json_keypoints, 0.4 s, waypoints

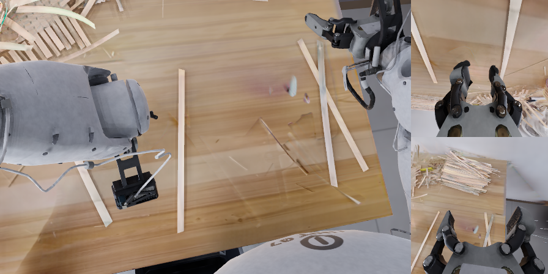R 459 -240 204, 82 13 -56, 16 -99 -1, 120. L 313 163 41, 0 -1 -100, -14 99 -1, 40. Camera 181 160 857, 14 -20 -97, -17 -97 18
{"right": {"points": [360.5, -255.9, 270.8, 447.9, -170.8, 204.2, 469.6, -309.3, 203.3]}, "left": {"points": [312.5, 163.2, 161.1, 308.6, 192.2, 40.9, 317.1, 132.9, 41.2]}}

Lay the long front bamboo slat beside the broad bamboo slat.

{"left": {"points": [280.0, 211.6, 150.2, 272.7, 241.3, 30.3, 287.0, 182.3, 30.2]}}
